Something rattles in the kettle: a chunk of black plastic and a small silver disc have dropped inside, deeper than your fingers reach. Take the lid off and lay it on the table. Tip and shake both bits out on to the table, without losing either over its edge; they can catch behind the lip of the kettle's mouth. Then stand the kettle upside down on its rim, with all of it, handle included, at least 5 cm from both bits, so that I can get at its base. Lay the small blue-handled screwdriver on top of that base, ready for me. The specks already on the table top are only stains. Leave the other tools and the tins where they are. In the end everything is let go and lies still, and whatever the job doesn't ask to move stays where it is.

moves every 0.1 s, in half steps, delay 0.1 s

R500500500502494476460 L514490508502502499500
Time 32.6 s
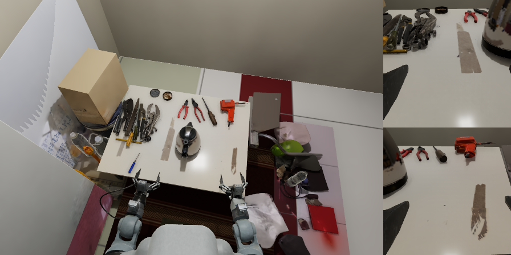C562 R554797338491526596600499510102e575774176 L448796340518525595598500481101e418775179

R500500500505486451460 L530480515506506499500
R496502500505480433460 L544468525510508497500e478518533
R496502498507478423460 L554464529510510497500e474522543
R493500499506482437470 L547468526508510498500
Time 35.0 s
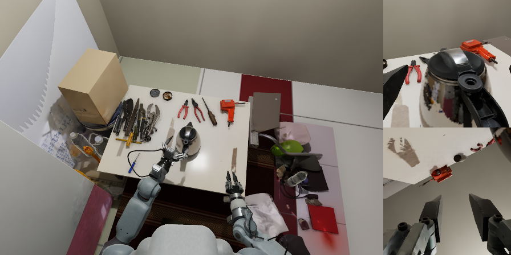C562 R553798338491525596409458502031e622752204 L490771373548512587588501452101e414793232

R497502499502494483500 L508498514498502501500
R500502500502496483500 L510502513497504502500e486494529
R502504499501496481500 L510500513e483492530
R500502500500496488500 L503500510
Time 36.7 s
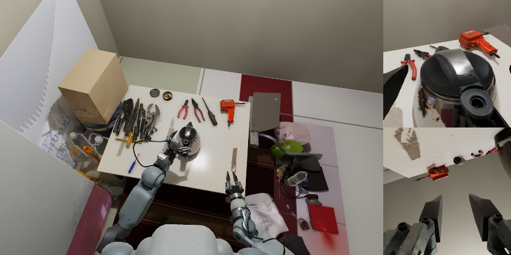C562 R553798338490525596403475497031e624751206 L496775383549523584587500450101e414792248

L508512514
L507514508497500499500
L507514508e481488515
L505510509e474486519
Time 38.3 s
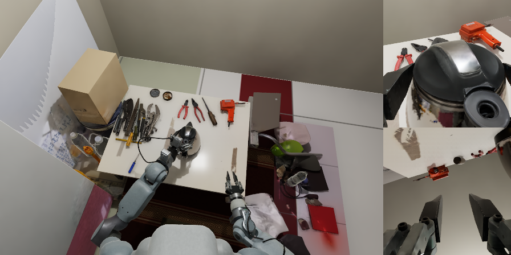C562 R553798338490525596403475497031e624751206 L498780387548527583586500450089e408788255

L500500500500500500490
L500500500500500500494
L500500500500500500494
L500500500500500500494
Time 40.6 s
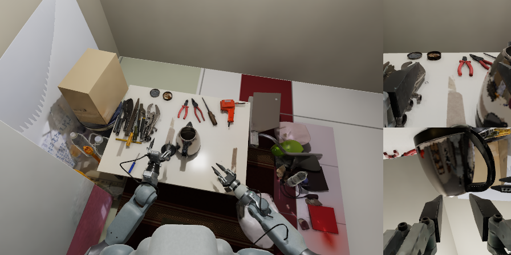C562 R531794345432509573427482434031e627750220 L463775376518507598598501482081e399786227

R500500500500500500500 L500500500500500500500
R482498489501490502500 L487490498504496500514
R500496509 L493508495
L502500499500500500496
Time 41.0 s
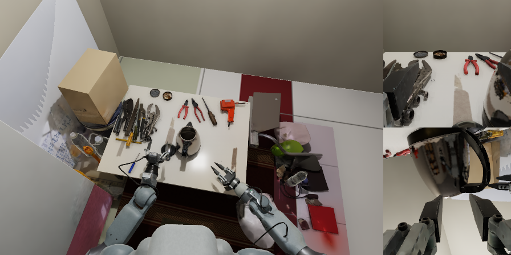C562 R530794346429508569430483430031e627751222 L460777375514507599599501485086e399786225

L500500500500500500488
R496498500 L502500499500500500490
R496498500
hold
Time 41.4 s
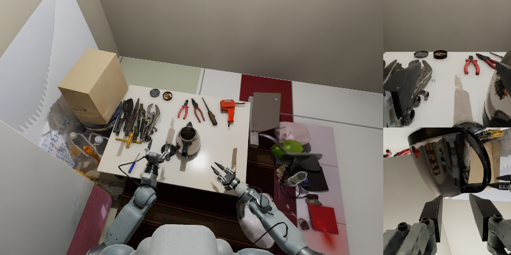C562 R530794346429508570430483430031e626751222 L460777374514507599599501486078e399786225

hold
hold
L502516496496504500523
L505534493492508502523
L505556488489510504516
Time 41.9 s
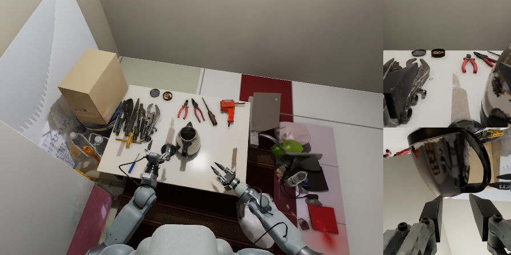C562 R530794346429508570430483430031e626752222 L461778374516508598599501483091e398785225

L505572485484512504500
L503558489486510503500
L501556490487510505500
L505564488486512503500
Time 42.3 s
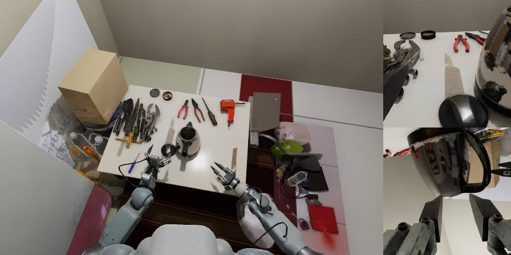C562 R530794346429508570430483430031e626752222 L462789372523517596597501476101e395783223

L501558490488508502500
L501550490489508504500
L505546488489508504500
L502542492490506503500
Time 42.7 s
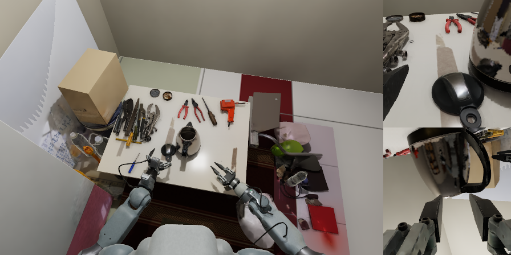C562 R530794346429508570430483430031e626752222 L464800369530526592595501469101e392781223

L503534494492506502500
L500528496495506503500
L499522498497504502500
L501518497496502500500e503502498
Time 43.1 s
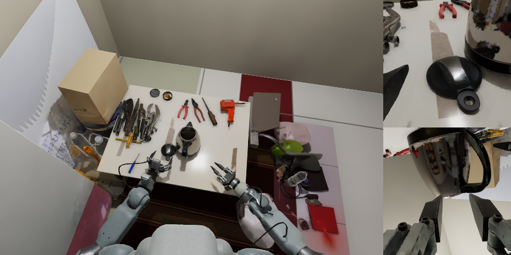C562 R530794346429508570430483430031e626752222 L464806368533531589594501465101e390780224

L501514497496504500500
L499514498
L496518498497502502500
L499516498
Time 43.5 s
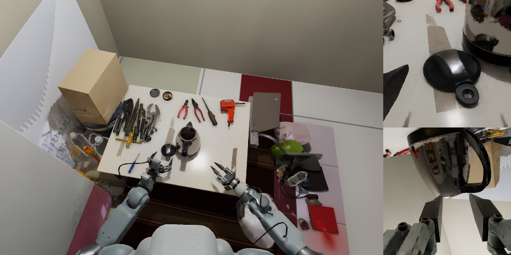C562 R530794346429508570430483430031e626752222 L465809367535533588593500463101e390780224

L499510498
hold
hold
hold
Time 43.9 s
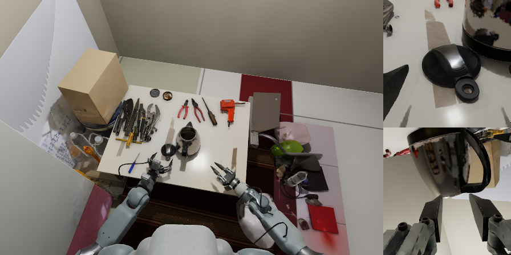C562 R530794346429508570430483430031e626752222 L465811367535534587593500462101e390780225

L503500517498500501500
L506502531497502502500
L509506541497500502500
L508514539
L509514532496500500500
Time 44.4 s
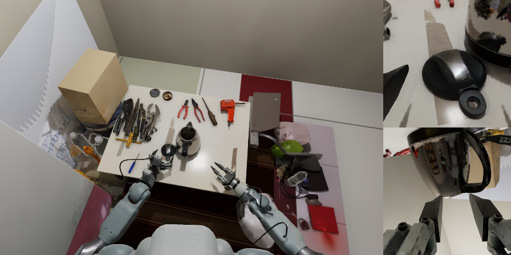C562 R530794346429508570430483430031e626752222 L466812373535536586593501462101e392782229

L503520521
L502518515
L503520510
L504514507
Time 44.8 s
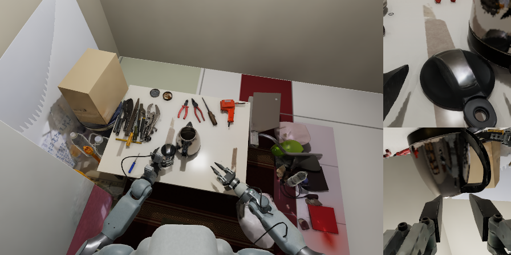C562 R530794346429508570430483430031e626752222 L467816377535538585592500462101e395783233

L503510505
L503510505
L502512508
L502512508
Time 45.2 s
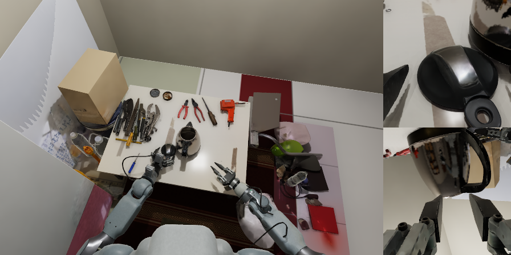C562 R530794346429508570430483430031e626752222 L468818378535538585592500462101e396784234

L502508503
hold
hold
hold
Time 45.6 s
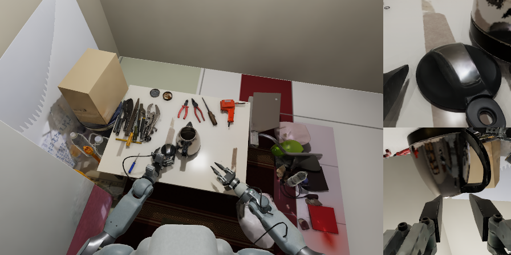C562 R530794346429508570430483430031e626752222 L468819378535538585592500462101e396784235

L501500502
L501504502
L500504500
L500506500
L500506500
L501506497
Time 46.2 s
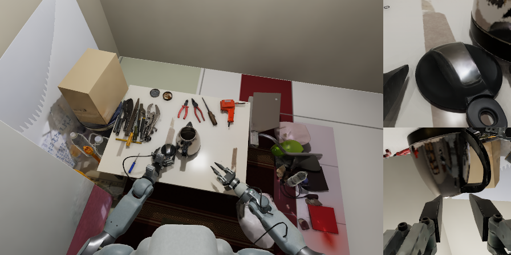C562 R530794346429508570430483430031e626752222 L468820379535538586593500462101e396785235

L502506499
L500506500
L499508498
L499506498
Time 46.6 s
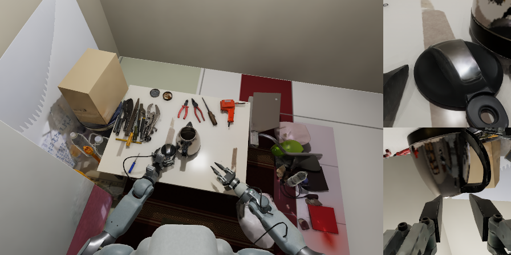C562 R530794346429508570430483430031e626752222 L468821379535538586592500462101e397785235

L499508498
L501508497
L501506497
L501504497
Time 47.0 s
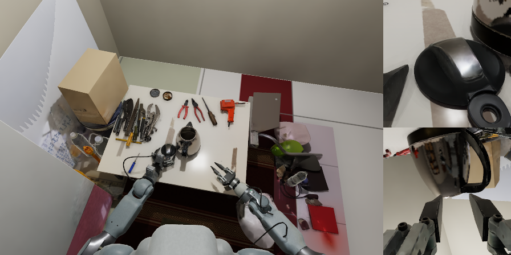C562 R530794346429508570430483430031e626752222 L468822379535538586592500462101e397785235

L499504498
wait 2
L500502500500500500494
L500502500500500500494
L500502500500500500488
L499504498500500500488
